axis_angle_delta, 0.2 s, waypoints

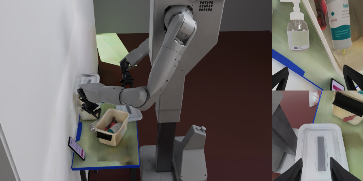R 272 -184 136, -13 78 -61, 98 17 1, 42. L 513 127 168, -20 -9 -98, -65 76 6, 83. Base. Camera 325 1586 1351, -5 -82 -56, -100 6 0

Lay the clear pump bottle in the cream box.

right position: 0.0 0.0 0.1; rotation: 0.36 -0.41 -0.84 0.6; gripper: 4.2
left position: 0.8 -3.1 -1.0; gripper: 8.4
base: 0.0 0.0 0.0
